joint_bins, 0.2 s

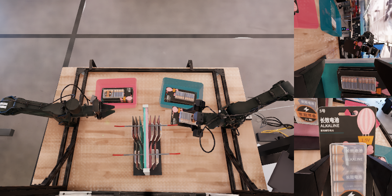R joints 24 51 33 -24 32 8, -18 -184 171, 25 79 -56, 96 -12 26, 56. L joints 0 30 4 16 -9 -85, 21 189 170, 14 -98 -16, -9 -17 98, 79. Camera -312 -7 1026, 42 2 -91, 1 -100 -1

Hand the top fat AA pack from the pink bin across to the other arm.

141 125 123 137 138 132 47 139 119 128 115 137 111 254
